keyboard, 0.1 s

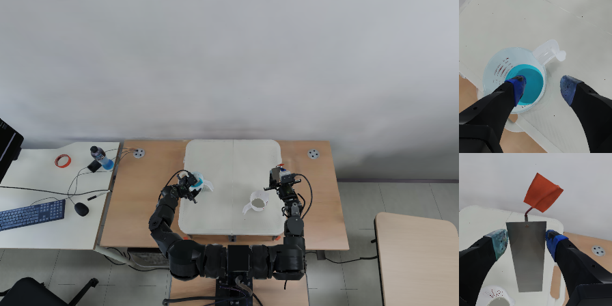R 197 1120 527, -24 20 95, 97 1 25, 44. L -175 1264 515, 53 69 49, 58 13 -80, 41. Camera 1365, -1 88 48, 100 1 0

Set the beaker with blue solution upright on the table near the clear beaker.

R> x13 L> f5 w2 x1
